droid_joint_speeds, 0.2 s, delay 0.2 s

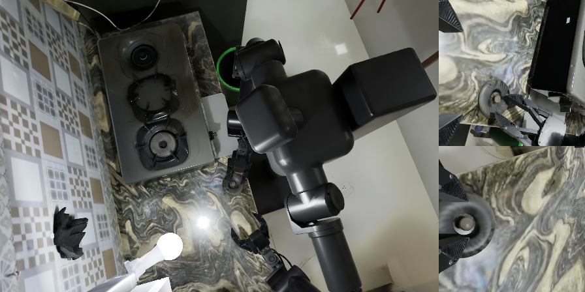R joints 10 -35 61 -123 -8 44 -6, 140 55 28, 30 56 -77, 87 -49 -1, 49. L joints 44 92 -25 -111 28 -27 -7, 177 230 115, 24 -73 -64, -95 -31 0, 103. Camera 256 168 1394, -7 -21 -97, -96 30 0

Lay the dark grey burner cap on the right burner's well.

[0.00, 0.00, 0.00, -0.01, -0.02, 0.02, 0.00, 0.00, 0.00, 0.00, 0.00, 0.00, 0.00, 0.00, 0.00, 0.00]
